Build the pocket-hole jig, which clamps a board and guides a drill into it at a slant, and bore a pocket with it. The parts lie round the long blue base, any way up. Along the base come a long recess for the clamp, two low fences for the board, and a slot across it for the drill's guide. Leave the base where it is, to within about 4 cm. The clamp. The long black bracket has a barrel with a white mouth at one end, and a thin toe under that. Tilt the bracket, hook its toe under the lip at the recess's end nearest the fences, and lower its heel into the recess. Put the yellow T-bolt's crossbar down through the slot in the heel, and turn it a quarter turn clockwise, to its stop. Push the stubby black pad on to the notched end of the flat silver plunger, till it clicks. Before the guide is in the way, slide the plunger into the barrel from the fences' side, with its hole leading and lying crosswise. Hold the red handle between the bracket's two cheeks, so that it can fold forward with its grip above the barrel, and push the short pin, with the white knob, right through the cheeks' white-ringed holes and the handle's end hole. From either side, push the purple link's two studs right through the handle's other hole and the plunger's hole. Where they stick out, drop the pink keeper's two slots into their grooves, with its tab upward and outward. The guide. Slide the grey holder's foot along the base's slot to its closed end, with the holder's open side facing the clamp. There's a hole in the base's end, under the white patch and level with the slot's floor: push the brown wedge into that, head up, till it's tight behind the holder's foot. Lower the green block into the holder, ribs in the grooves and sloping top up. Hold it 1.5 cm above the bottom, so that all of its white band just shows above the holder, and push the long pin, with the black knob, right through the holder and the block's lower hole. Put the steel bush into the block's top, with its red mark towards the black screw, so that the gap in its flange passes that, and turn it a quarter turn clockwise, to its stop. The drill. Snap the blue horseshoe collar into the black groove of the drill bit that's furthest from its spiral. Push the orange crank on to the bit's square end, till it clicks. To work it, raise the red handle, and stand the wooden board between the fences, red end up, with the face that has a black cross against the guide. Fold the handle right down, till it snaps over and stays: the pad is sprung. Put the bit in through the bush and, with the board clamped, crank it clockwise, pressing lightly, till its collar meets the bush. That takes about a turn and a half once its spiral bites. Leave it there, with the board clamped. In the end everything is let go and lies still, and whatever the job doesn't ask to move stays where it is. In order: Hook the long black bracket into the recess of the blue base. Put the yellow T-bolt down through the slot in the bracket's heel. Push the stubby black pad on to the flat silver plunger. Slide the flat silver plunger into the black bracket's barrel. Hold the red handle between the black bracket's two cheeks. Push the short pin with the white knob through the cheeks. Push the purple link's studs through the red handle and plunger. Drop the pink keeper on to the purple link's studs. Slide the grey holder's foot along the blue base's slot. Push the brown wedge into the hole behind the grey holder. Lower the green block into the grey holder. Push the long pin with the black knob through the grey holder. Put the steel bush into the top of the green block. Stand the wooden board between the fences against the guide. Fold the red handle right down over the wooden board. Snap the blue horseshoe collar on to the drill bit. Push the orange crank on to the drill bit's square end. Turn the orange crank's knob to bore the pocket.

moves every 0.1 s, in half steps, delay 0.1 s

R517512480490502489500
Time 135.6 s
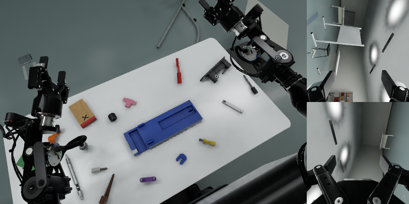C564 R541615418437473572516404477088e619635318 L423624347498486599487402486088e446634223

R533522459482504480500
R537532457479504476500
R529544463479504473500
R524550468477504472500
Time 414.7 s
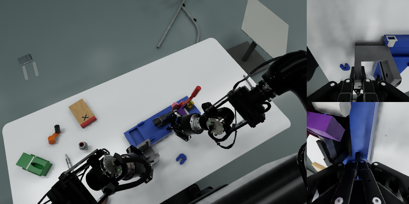C564 R514705321447583519453453575000e588608328 L496692286543586528446500584014e437601228

R504504500
R504504500
R504504500
R504504500
R504504500
R504504500
R504504500
R504504500
R504504500
R504504500 L496500507
R504504500 L493500512
R504504500 L491500515
R504504500 L489500519
R504504500 L489500514
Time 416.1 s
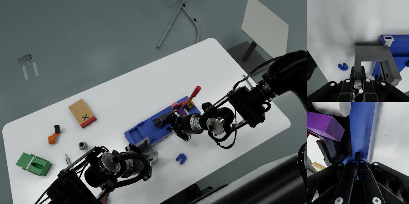C564 R514705321447583519453453575000e588608328 L494692288543586527446500584014e437601229

R504504500 L492500514
R504504500 L493500512
R504504500 L496500507
R504504500
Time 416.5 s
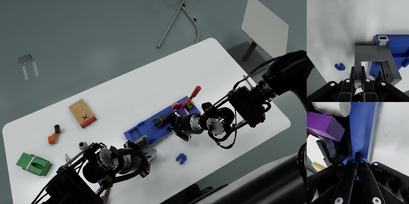C564 R514705321447583519453453575000e588608328 L493692290543586527446500584014e437601230

R504504500
R504504500
R504504500
R504504500
R504504500
R504504500
R504504500
R504504500
R504504500
R504504500
R504504500
R504504500 L495500509
R504504500 L488500516
R504504500 L485500521
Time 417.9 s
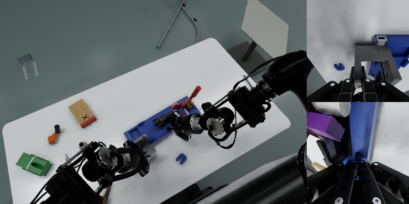C564 R514705321447583519453453575000e588608328 L492692292543586527446500584014e437601231

R504504500 L489500519
R504504500 L491500515
R504504500 L495500509
R504504500 L495500509
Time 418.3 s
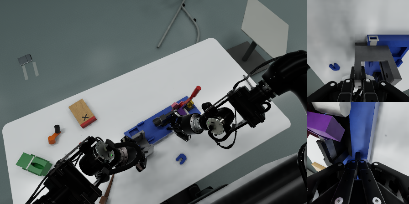C564 R514705321447583519453453575000e588608328 L490692295543586528446500584014e438601232

R504504500 L494500510
R504504500 L493500512
R504504500 L494500510
R504504500 L497500505
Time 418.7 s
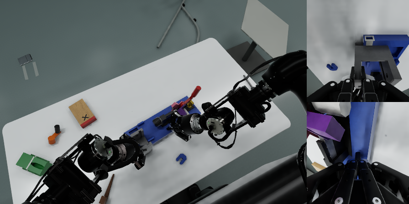C564 R514705321447583519453453575000e588608328 L489692297543586527446500584014e438601233

R504504500 Le502492508
R504504500 Le503492507
R504504500
R504504500
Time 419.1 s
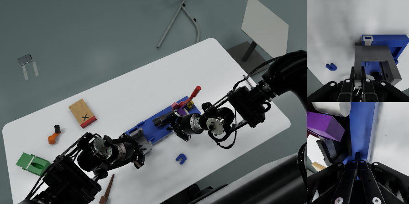C564 R514705321447583519453453575000e588608328 L489692297543586527447500585014e439600234

R504504500
R504504500
R504504500
R504504500
R504504500
R504504500
R504504500
R504504500
R504504500 L490500513
R504504500 L484500523
R504504500 L486502524
R504504500 L487500522
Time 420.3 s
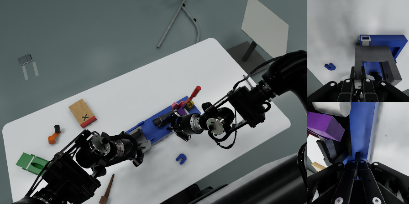C564 R514705322447583519453453575000e588608328 L487692300543586528446500584014e439600236

R504504500 L491500515
R504504500 L488500516
R504504500 L490500513e507490516
R504504500 L493500512e509488517
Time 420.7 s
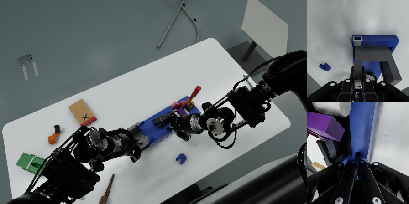C564 R514705322447583519453453575000e588608328 L485692303544586527446500584014e440600237

R504504500 L492500514
R504504500 L493500512
R504504500 L492500509
R504504500 L495500504
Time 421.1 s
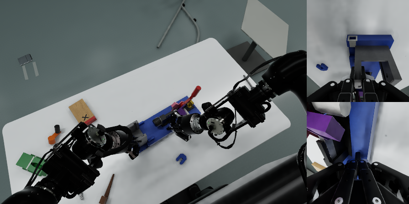C564 R514705322447583519453453575000e588608328 L484692305543586527447500585014e441599239

R504504500 L498500503
R504504500
R504504500
R504504500
R504504500
R504504500
R504504500
R504504500
R504504500
R504504500
R504504500
R504504500
R504504500 L496500502500500500514
R504504500 L496500502500500500512
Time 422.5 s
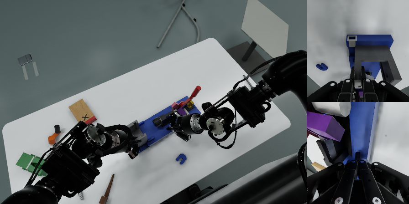C564 R514705322447583519453453575000e588608328 L484692305544586527447500585015e441599240

R504504500 L499502502500500500510
R504504500 L502502497
R504504500
R504504500
R504504500
R504504500 L492484493
R504504500 L483468490
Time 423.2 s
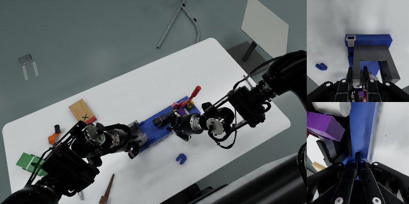C564 R514705322447583519453453575000e588608328 L483692305544586527447501585025e441598239

R504504500 L474452485499498502500
R504504500 L471446478498494503500
R504504500 L468460460491486507515
R504504500 L465478445486480508515e492460458
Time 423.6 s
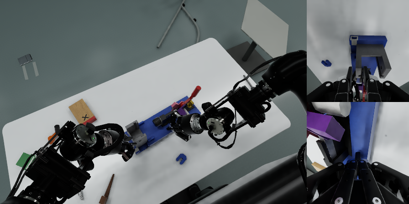C564 R514705322447583519453453575000e588608328 L478683299540588526443502582030e439592233

R504504500 L469490447487482506509e495466465
R504504500 L466496447488482509500
R504504500 L466502440487478511500
R504504500 L472504449489482507500
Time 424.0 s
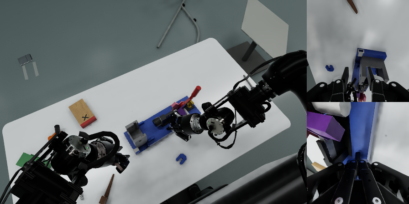C564 R514705322447583519453453575000e588608328 L471683287531592522431506572039e437587225

R504504500 L473508447489482507500
R504504500 L469510442488478509500
R504504500 L473510447489480507500e503478476
R504504500 L473512447490480508500e503478479
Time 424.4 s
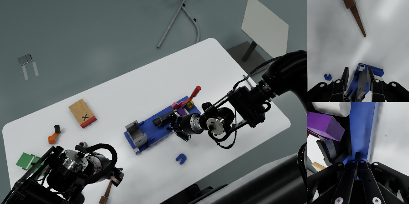C564 R514705322447583519453453575000e588608328 L465685276523596518421508561039e437585218

R504504500 L468512444491478511500
R504504500 L475512448490480508500
R504504500 L475516448490480508500
R504504500 L473522444489478510500
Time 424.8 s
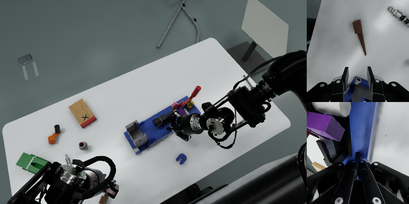C564 R514705322447583519453453575000e588608328 L459687266514598515413505548039e437583213

R504504500 L475522444490480508500e504490486
R504504500 L489512468495490504500e504484500
R504504500 L490512482498492503500
R504504500 L490518485497492505500
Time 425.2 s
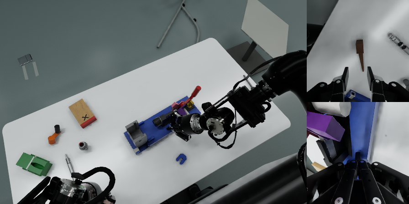C564 R514705322447583519453453575000e588608328 L455691259508599512408502539039e437582211

R504504500 L493524477495492504500
R504504500 L495520481496494502500
R504504500 L497516482e503490518
R504504500 L498512487497496501500e505486524
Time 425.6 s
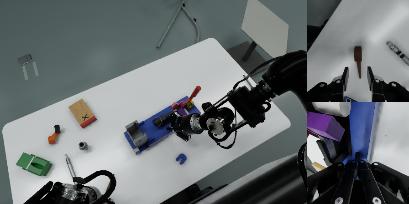C564 R514705322447583519453453575000e588608328 L454695255506599510406502534039e437582212

R504504500 L492508493498496503500
R504504500 L494510494
R504504500 L494512490499496502500
R504504500 L496510491
